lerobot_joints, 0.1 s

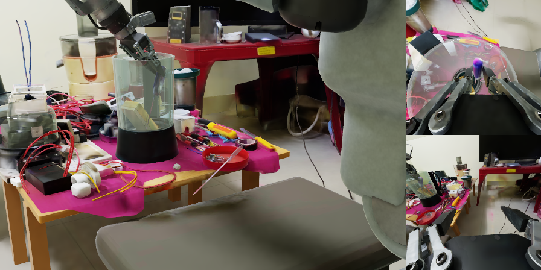R joints -101 61 72 134 41 -34 -23, 418 -338 208, 93 24 -30, 25 -97 0, 101. L joints -38 -59 79 -47 -57 18 79, 636 118 209, -3 -62 -78, -99 -12 13, 22. Camera -410 625 398, 82 -50 -29, -52 -85 0
{"right_j1.pos": -101.1, "right_j2.pos": 61.3, "right_j3.pos": 71.6, "right_j4.pos": 133.9, "right_j5.pos": 41.3, "right_j6.pos": -33.7, "right_j7.pos": -22.9, "right_grip.pos": 100, "left_j1.pos": -38.0, "left_j2.pos": -59.3, "left_j3.pos": 79.5, "left_j4.pos": -46.8, "left_j5.pos": -57.4, "left_j6.pos": 17.7, "left_j7.pos": 79.2, "left_grip.pos": 21}

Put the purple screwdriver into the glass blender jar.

{"right_j1.pos": -101.1, "right_j2.pos": 61.3, "right_j3.pos": 71.6, "right_j4.pos": 133.9, "right_j5.pos": 41.3, "right_j6.pos": -33.7, "right_j7.pos": -22.9, "right_grip.pos": 100, "left_j1.pos": -37.5, "left_j2.pos": -60.6, "left_j3.pos": 81.3, "left_j4.pos": -44.9, "left_j5.pos": -58.6, "left_j6.pos": 16.6, "left_j7.pos": 79.5, "left_grip.pos": 0}
